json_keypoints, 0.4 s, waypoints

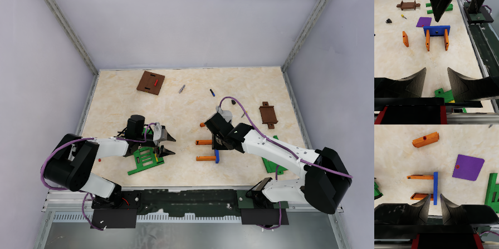R 220 -135 88, 49 5 -87, 1 -100 -5, 26. L 221 66 65, 0 -96 -29, -100 0 0, 60. Camera -108 -19 862, 48 3 -88, 0 -100 -3
{"right": {"points": [160.7, -140.8, 192.1, 219.4, -111.6, 88.9, 220.1, -157.9, 86.6]}, "left": {"points": [220.6, 180.3, 99.9, 180.7, 65.6, 64.6, 260.5, 65.6, 64.9]}}

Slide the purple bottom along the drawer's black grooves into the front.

{"right": {"points": [132.9, -169.1, 266.7, 191.8, -140.0, 163.6, 192.2, -186.8, 161.2]}, "left": {"points": [243.0, 108.3, 166.6, 185.4, -1.5, 122.7, 293.0, -4.5, 120.9]}}
